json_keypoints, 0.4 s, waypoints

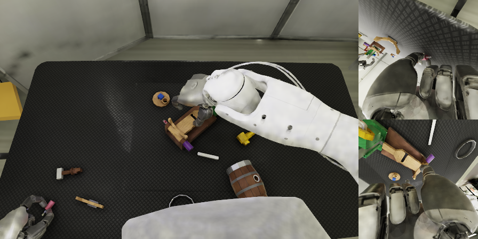R 504 24 129, 1 -1 -100, -76 -65 0, 54, tips -47 -65 202, -43 -128 202, -18 -77 99, 1 -78 93, 19 -85 82. L 248 440 14, 40 -31 -86, 58 81 -2, 11, tips -42 88 192, -42 107 193, -21 74 101, -1 77 95, 18 83 84. Camera 176 52 786, 42 0 -91, 1 -100 0
{"right": {"points": [503.0, 24.6, 249.2, 531.8, 47.6, 129.2, 475.4, -0.1, 129.2], "thumb": [-47.1, -65.4, 201.8], "index": [-42.6, -127.5, 201.6], "middle": [-18.5, -76.9, 99.2], "ring": [1.3, -78.3, 93.2], "little": [19.1, -84.8, 82.0]}, "left": {"points": [199.7, 476.9, 118.0, 256.6, 452.5, 14.0, 238.5, 427.2, 14.7], "thumb": [-41.8, 87.9, 191.9], "index": [-42.0, 106.9, 193.5], "middle": [-21.0, 74.2, 101.4], "ring": [-1.0, 76.8, 94.7], "little": [17.6, 82.9, 83.6]}}

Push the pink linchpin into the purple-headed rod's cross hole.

{"right": {"points": [503.1, 24.7, 249.1, 532.7, 48.4, 129.1, 474.5, -0.9, 129.2], "thumb": [-47.0, -65.6, 201.8], "index": [-42.4, -127.2, 201.6]}, "left": {"points": [198.6, 477.4, 219.7, 252.1, 448.6, 115.8, 240.6, 432.3, 116.3], "thumb": [-41.9, 87.7, 192.0], "index": [-42.2, 107.5, 193.8], "little": [17.5, 83.1, 83.5]}}
